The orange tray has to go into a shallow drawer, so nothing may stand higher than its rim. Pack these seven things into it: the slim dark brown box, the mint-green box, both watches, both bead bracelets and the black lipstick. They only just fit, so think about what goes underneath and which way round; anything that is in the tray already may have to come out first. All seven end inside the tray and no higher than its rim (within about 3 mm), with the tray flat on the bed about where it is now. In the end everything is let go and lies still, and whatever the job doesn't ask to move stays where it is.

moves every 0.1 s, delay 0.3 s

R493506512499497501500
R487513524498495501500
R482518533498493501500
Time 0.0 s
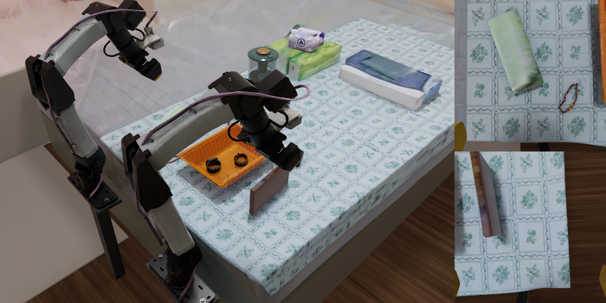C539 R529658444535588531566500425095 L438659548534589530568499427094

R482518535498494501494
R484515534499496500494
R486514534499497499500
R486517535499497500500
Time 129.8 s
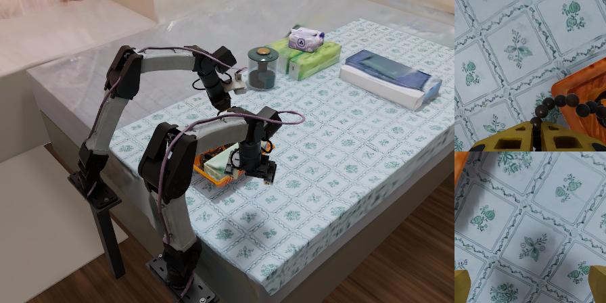C539 R517700468506596527597502474079 L499704560533592522523515404004

L496488467509527504497
L496488467508525504497
L495489466508524503497
L495492464506516501497
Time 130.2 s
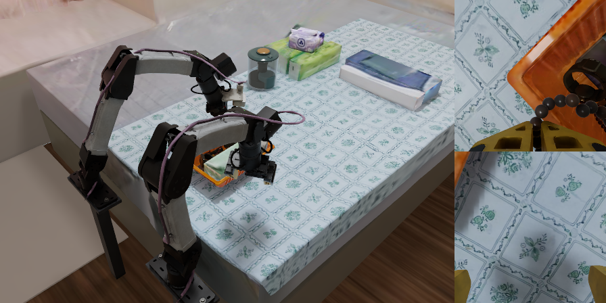C539 R517700468506596527597502474079 L498705550532593519495521402004

L493495461504510499497
L496503472503504497497
L499509484503501496497
L503504495503499495497
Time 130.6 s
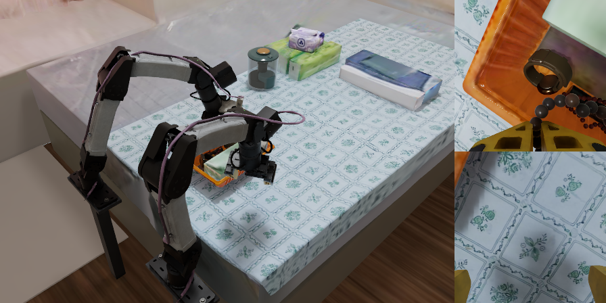C539 R517700468506596527597502474079 L496708539529594516475524406004

L504503500502498494497
L506503500502499494497
L504504499501499495497
L504505497501499496497
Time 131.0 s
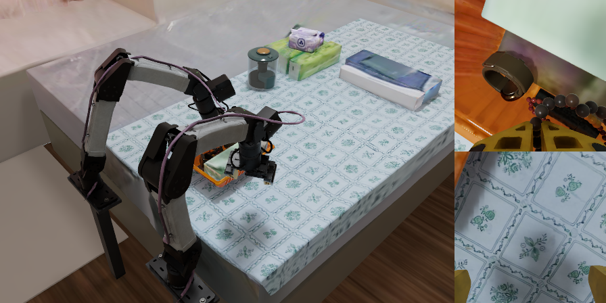C539 R517700468506596527597502474079 L495714534529594516472525407004

L505504498501499496497
L504505497500499497497
L503504497
L503506497
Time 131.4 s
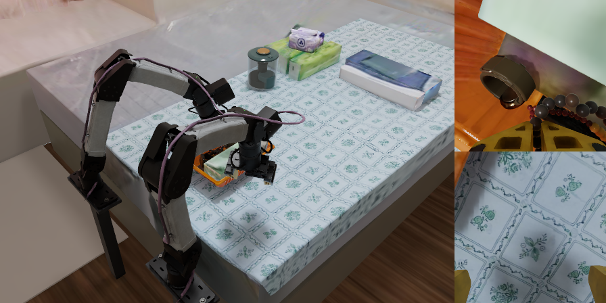C539 R517700468506596527597502474079 L496717535531593517472526408004

L502508496
L501510495
L500509495
L501505495
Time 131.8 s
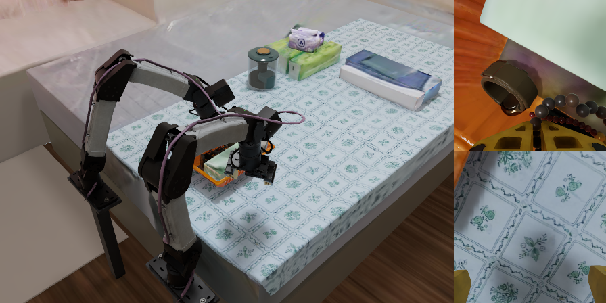C539 R517700468506596527597502474079 L497718535533593518473527408004

L501502496
L501500496
L500501495
L500501495
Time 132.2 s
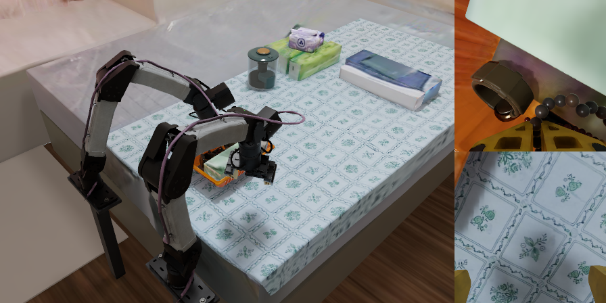C539 R517700468506596527597502474079 L497720535532593518473527408004

L500501495
L500501495
L500501495
L500501495
L499501496
L499500498
hold
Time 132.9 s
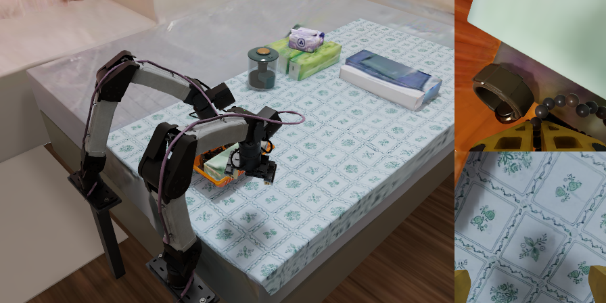C539 R517700468506596527597502474079 L497720534533593518473527408004

L500498500
L500498500
L500498500
L500498500
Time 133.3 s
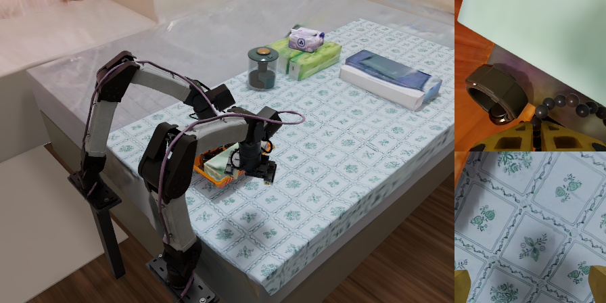C539 R517700468506596527597502474079 L497721534532593517474527407004

L500498500
L500498500
L500498500
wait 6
L500498500501500500515
L500498500501500500515
L500498500501500500512
hold
hold
hold
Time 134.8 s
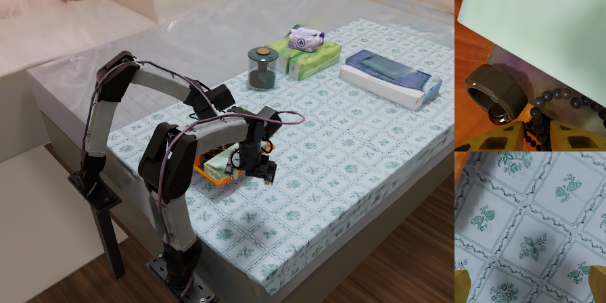C539 R517700468506596527597502474079 L497721534533593517474527407017

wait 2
L500485500501499496500
L501471500502500492500
L500449501503498487500
L500434502504497483500
L492441504499490485500
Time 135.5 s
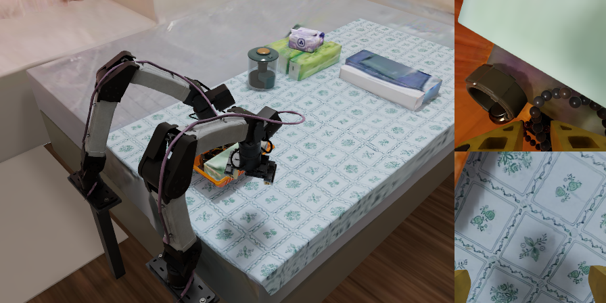C539 R517700468506596527597502474079 L496719533534592518474528407018

L483457506493484489500
L476479506487480495500
L473491507483478498500
L473495506481478499500
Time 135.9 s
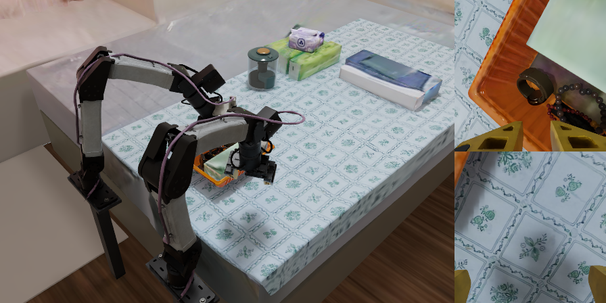C539 R517700468506596527597502474079 L496697534550583524486535407018

L474494504481478498500
L475491504481478497500
L475489503481477496500
L476489503481477496518
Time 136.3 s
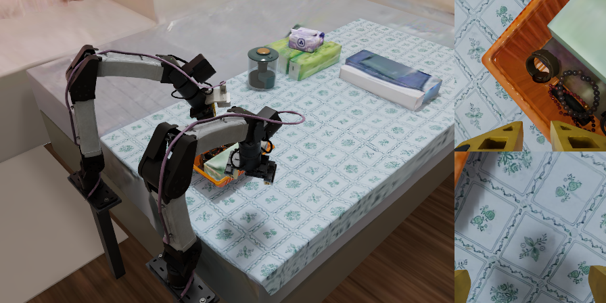C539 R517700468506596527597502474079 L488694537546586523509522403018

L477488503481477496518
L477488504481477496524
L478487504482477496515
L486488502487484496508
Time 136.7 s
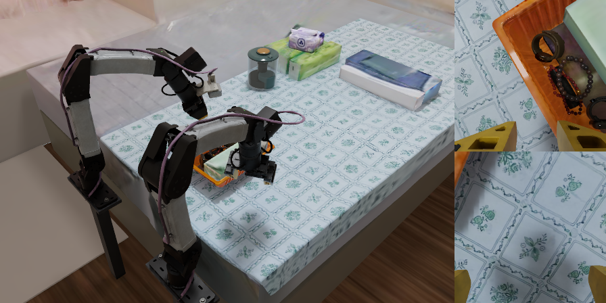C539 R517700468506596527597502474079 L480691539543588520532506405035

L488487501488486496516
L489488501489487496516
L489488503489487496508
L492489503492490496500
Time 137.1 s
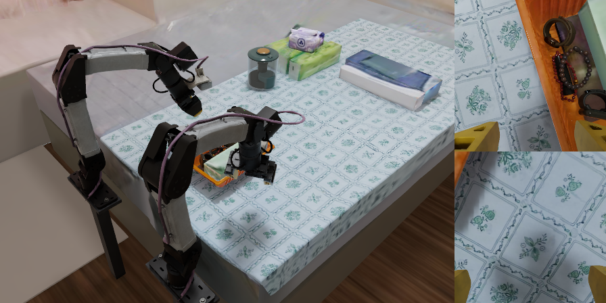C539 R517700468506596527597502474079 L473689540542589516550493414057

L495489502493492496516
L495489502493492496516
L494489503493492497508
L494489503494492497500
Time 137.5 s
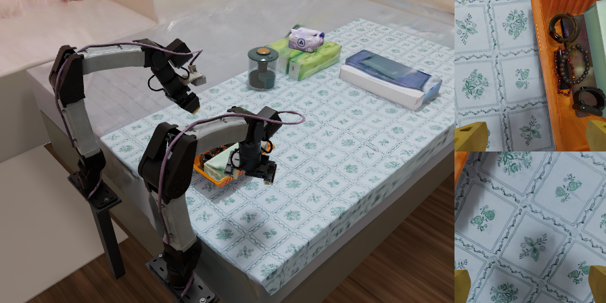C539 R517700468506596527597502474079 L470688540541590514559485421072

L494488503494492497500
L495490502494493497500
L497491502496495497500
L500492501497498497500
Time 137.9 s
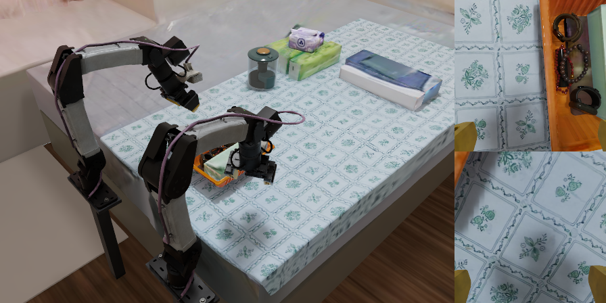C539 R517700468506596527597502474079 L467687541541590513566480427080

L501493501498499497500
L501493501
L501493502
L501494502
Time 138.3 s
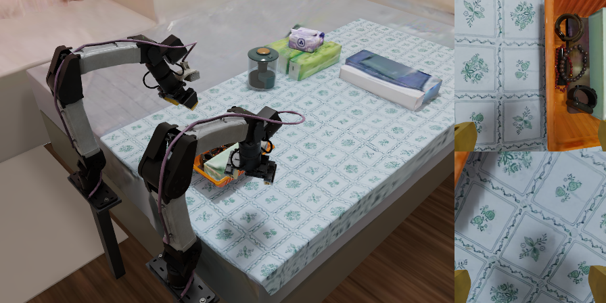C539 R517700468506596527597502474079 L466686541541590512568478430080

L501494502
L501494502
L501494502
L501494502
L502494502
L502494502
L502496501
L501498501
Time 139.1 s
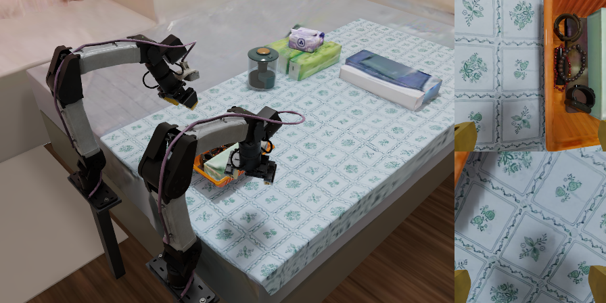C539 R517700468506596527597502474079 L466685541542590511569476431080

L501498501
L501498501
L501498501
L501498501
L501498501
L501499501
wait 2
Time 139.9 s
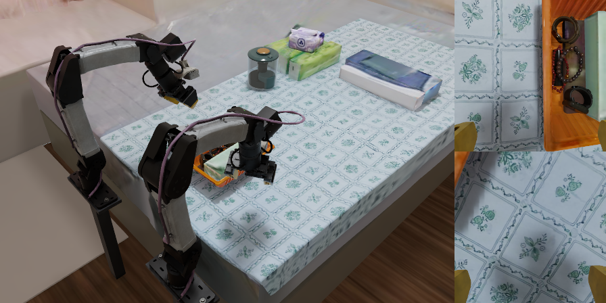C539 R517700468506596527597502474079 L466684541543590511568476431080

hold
hold
hold
hold
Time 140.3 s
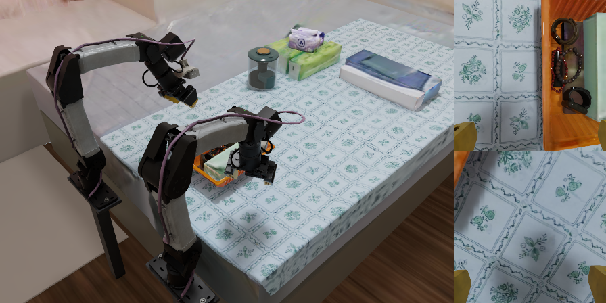C539 R517700468506596527597502474079 L466684541543589511568475431080

hold
hold
hold
hold
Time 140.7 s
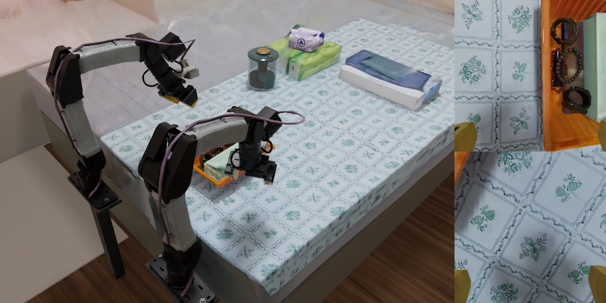C539 R517700468506596527597502474079 L466684541543589511568475431080

hold
hold
hold
hold
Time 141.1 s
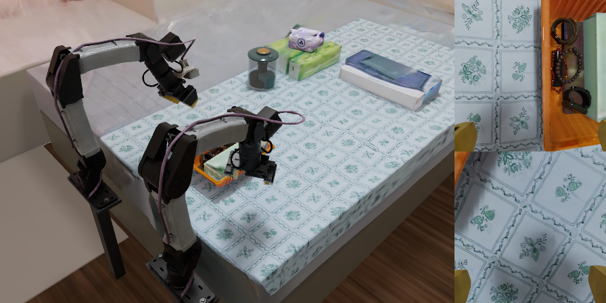C539 R517700468506596527597502474079 L466684541543589511568475431080

done
